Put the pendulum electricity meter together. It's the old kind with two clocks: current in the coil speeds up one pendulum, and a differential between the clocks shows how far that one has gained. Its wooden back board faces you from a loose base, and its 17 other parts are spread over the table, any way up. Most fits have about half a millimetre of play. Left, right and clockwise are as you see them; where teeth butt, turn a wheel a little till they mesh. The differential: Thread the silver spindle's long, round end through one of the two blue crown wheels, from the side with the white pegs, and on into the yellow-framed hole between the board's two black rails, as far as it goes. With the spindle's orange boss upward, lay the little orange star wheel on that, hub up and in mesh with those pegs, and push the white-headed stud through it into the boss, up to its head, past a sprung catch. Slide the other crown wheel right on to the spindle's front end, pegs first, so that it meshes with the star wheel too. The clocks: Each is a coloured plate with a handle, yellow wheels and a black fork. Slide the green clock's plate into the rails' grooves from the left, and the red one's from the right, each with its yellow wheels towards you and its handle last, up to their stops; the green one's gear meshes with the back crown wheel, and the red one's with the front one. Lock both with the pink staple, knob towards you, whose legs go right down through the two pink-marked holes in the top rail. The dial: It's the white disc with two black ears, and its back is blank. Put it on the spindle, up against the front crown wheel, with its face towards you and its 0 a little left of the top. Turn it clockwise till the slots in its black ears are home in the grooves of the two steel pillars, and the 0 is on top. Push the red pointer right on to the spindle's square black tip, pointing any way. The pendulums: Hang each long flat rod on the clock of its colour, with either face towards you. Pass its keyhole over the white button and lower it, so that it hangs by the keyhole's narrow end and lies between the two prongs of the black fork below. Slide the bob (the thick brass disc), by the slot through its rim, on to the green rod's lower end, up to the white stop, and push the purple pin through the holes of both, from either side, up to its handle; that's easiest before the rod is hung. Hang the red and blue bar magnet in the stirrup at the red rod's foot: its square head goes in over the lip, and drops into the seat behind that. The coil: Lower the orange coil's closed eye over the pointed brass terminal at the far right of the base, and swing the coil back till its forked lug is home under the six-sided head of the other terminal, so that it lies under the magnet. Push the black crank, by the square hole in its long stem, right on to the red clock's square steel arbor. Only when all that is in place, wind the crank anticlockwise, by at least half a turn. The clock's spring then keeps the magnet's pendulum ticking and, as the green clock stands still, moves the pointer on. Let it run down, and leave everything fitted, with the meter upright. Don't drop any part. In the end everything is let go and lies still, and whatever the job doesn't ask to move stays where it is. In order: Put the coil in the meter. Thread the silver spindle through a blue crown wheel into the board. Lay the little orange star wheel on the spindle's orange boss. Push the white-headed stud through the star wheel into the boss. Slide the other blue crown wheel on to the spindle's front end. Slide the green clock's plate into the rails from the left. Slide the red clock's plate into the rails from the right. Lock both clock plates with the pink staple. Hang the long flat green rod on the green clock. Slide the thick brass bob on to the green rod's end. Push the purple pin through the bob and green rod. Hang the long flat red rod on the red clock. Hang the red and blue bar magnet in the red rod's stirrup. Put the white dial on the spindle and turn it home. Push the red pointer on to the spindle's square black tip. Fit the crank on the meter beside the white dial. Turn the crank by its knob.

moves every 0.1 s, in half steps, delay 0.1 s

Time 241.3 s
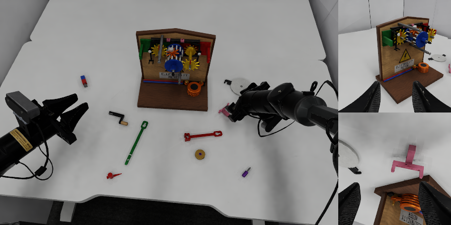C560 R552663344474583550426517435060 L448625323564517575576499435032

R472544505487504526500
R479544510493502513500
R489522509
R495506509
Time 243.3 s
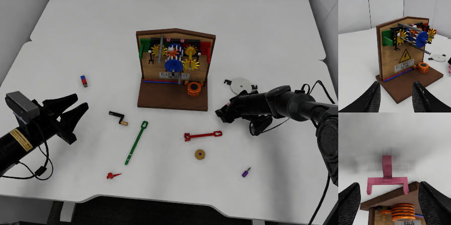C560 R546673345463582543423499437060 L448625323564517575576499435032

R497512508
R497514508
R495516509
R497512506
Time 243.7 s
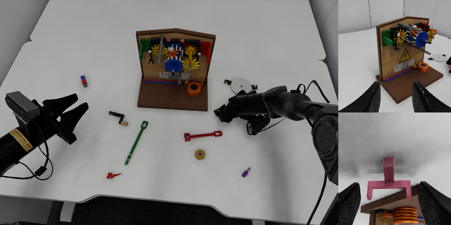C560 R545675347464582544422499438060 L448625323564517575576499435032

R498506504
hold
hold
hold
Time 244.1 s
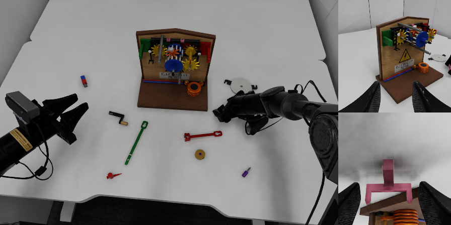C560 R545676347464582544422499438060 L448625323564517575576499435032

hold
R502500500500498498460
R502500500500498498460
R500502500500498500460
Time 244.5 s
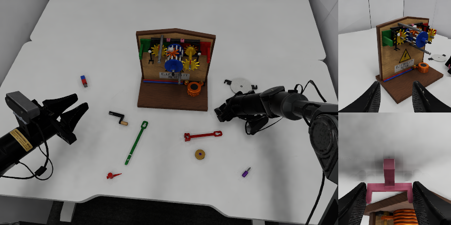C560 R545676348464582544422500437046 L448625323564517575576499435032

R500502498500500500460
R500502498500500500460
R502502498500500500460
hold
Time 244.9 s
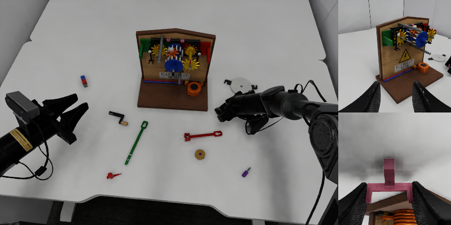C560 R545676348464582544422500437044 L448625323564517575576499435032

hold
hold
hold
hold
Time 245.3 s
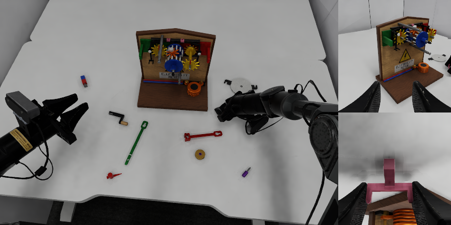C560 R545676348464582544423500437044 L448625323564517575576499435032

R496488498503492494490 L495500513498494502500
R492476499509484487490 L489500525494490503500
R477468494521462470490 L470500554488474503500
R467462494533442454490 L458496575482462502500
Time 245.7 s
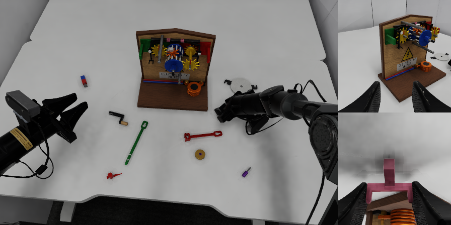C560 R544675347465583544426504433044 L447625325561519577578499438032

R461464492540428445490 L449498588470450497500
R459466492542424441490 L445502590461442492500
R461466490542424439490 L458510575448442482500
R459462490543424437490 L472518557439444474500
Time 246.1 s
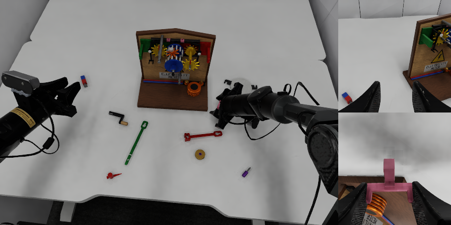C560 R538670345470582548460535415044 L439624338540531586592491461032

R461460490543424437490 L499524532428452466488
R461458492543424437490 L522526516423458458488
R461456492543424437490 L550522497420466452494
R461456490545424435490 L573518484420474450500
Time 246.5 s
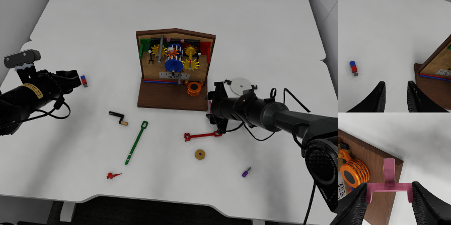C560 R531666343475580554512558419044 L439626344524556579594465496021

R459454488545426435490 L597506469418484449500
R459452488545426435490 L611496462418488449500
R457448489547428435490 L625480448418496447500
R456444487547428433490 L634466437418502447500
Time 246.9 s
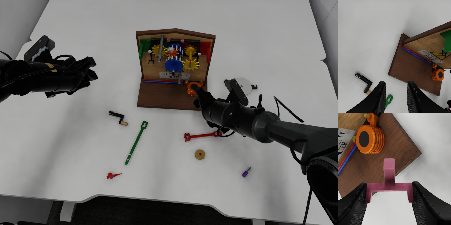C560 R524660340477575561562560449044 L453626341536577553579445526021

R456442485549432432490 L639454427422512450500
R458442482549434432490 L638446419426518452500
R458442480551436432490 L631458423437520461500
R457440478551436432490 L623470428448522467500
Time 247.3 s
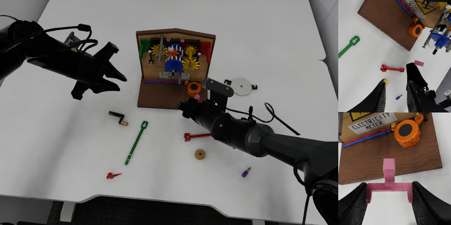C560 R517654337476568569592539493044 L474619331559579519565440547021

R457436476553436430490 L603504449466516480500
R455434475555438430490 L587530466481512488500
R457432472557440429490 L562538481491506493500
R456432469557442429490 L548534493
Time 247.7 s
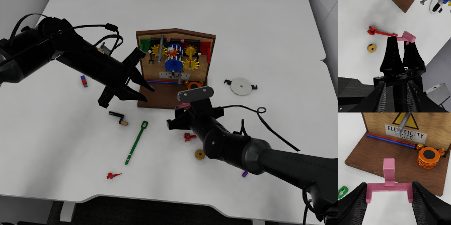C560 R510646332473558577594500533044 L490620324568574500562443554021

R458434468555448436490 L528522497
R461436470554452440490 L516512496
R469446477543464455490 L510506497
R478454484535474468490 L508502495
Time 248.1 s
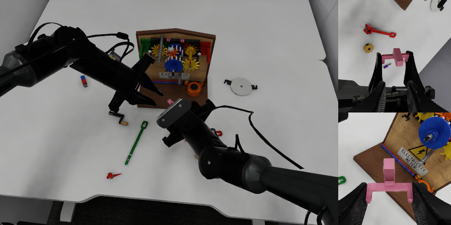C560 R504639326467547582573458554044 L493624323569573500561442554021

R487466491522486483490 L508502495
R492476497513494493490 L508502495
R494480501508496499490 L506502495
R496482502506498501490 L504502498
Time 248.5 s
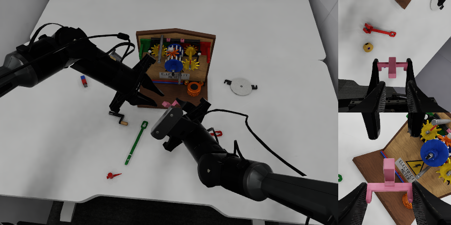C560 R502636324465543583563445555044 L494624323569572499561442554021

R496482502
R498482502
R498484502
R498488502
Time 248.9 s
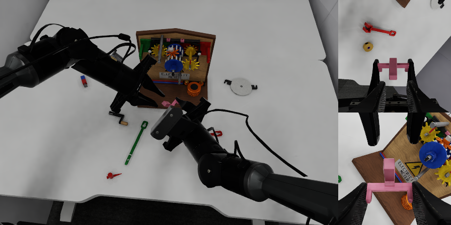C560 R502635324465542584563444554044 L494624323569572499561442554021

R498494502
hold
hold
hold
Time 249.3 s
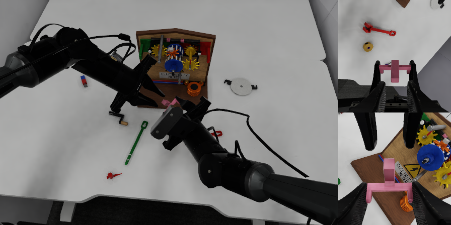C560 R502634325464541584563444554044 L494624323569572499561442554021

L508510501498502500500
L514518500496504498500
L516520502496506498500
L516514502496506496500
L510504503
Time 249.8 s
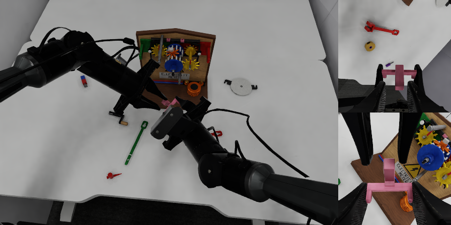C560 R502634325464541584563444554044 L496628323569572495562444554021

L510498503
L512498503
L514502502
L514504502
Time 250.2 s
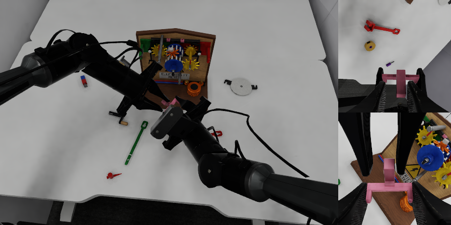C560 R501634325464541584563444554044 L497629322569572494563444554021

L510500503
L506496503
L504494504
L502494504
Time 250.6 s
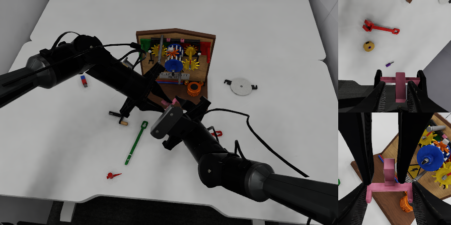C560 R501634325464541584563444554044 L499630322570572494563444554021

L502494504
L502494504
L502494502
L500496502
hold
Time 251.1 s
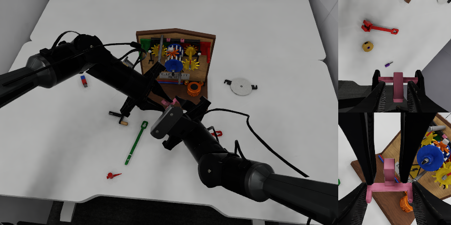C560 R501634325464541584563444554044 L499630323570571494563443554021

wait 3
L498498500502498500500
L498496500
L498496500
L498496498
L498496498
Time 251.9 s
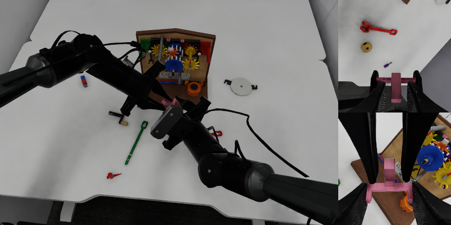C560 R501634325464541584563444554044 L499630323570571495562443554021

L498496498
hold
hold
L498504498
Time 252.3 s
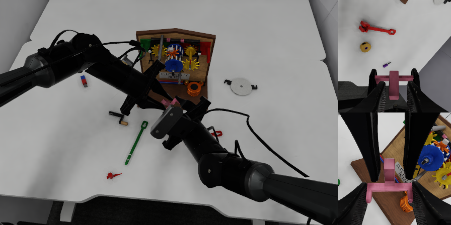C560 R501634325464541584563444554044 L499629323570571496562442553021

L498504498
hold
hold
L500500500500500502478
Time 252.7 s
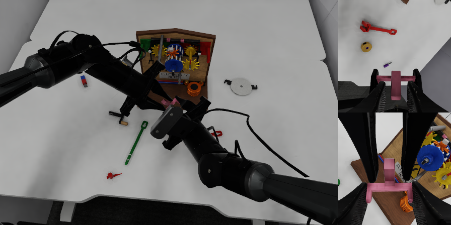C560 R501634325464541584563444554044 L499629323570571495562442553021

L500500500500500502478
L500500502500500502491
L500500502500502500491
L500500500500502500491
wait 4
R500500500500500498516
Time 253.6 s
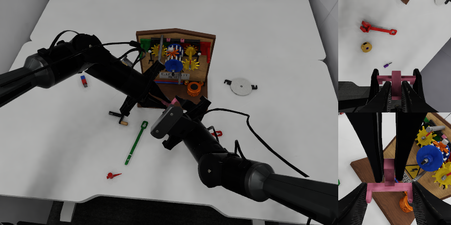C560 R501634325464541584563444554044 L499629323570571496562442553009

R500502498500500498516
R500502498500500500514
hold
hold
